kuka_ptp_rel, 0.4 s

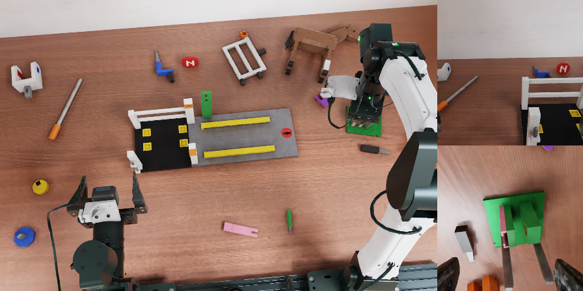R joints -7 117 95 -64 12 -78, 400 -330 112, 4 -22 -98, 94 -32 11, 69. L joints 4 1 0 -5 2 3, 243 260 187, 99 3 -10, 3 -100 -4, 96. Camera 49 61 910, 33 -4 -94, -8 -100 1

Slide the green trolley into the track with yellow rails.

R: PTP_REL {A1 -0.31, A2 3.85, A3 3.15, A4 -1.86, A5 0.60, A6 -2.66}
R: GRIP(67.6)
